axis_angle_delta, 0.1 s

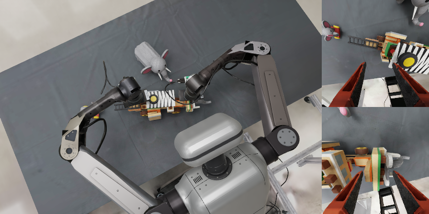R 326 -111 142, 1 1 -100, -42 -91 -1, 66. L 410 112 232, 1 -3 -100, -22 -98 3, 57. Camera 151 139 1281, 18 -10 -98, -49 -87 0

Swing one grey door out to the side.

right position: 0.0 0.1 -0.7; rotation: 0.45 0.84 0.31 0.2; gripper: 6.6
left position: 0.0 0.0 0.0; gripper: 5.8
